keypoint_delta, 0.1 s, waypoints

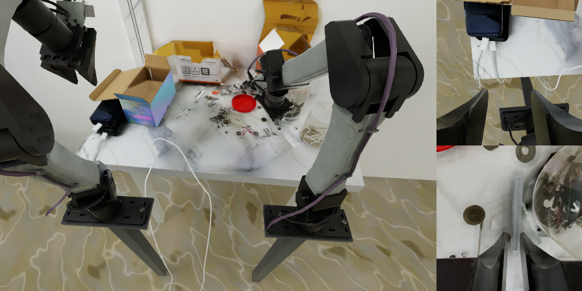R 213 551 562, 15 86 48, 84 -37 40, 13. L -314 333 465, 7 89 45, 99 -1 -14, 46. Camera 571, 2 78 62, 100 -2 0

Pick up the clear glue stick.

R499507499505502494483513485 L501499500499501499499500500
